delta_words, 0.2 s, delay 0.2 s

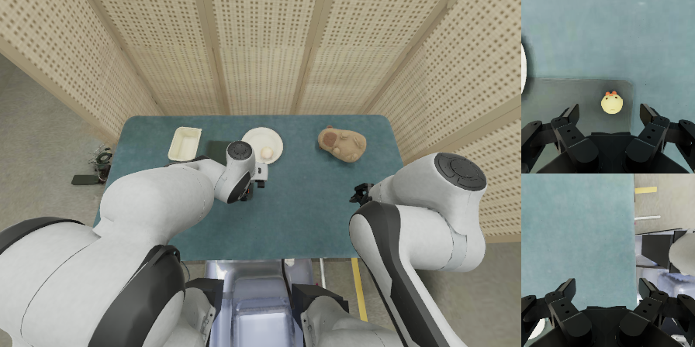R 294 588 107, -1 100 -2, -7 -3 -100, 85. L -44 823 271, 0 100 0, -2 0 -100, 82. Camera 880, 3 93 38, 100 -3 0

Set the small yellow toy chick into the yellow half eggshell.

L left 3 down 15 near 4 close 11
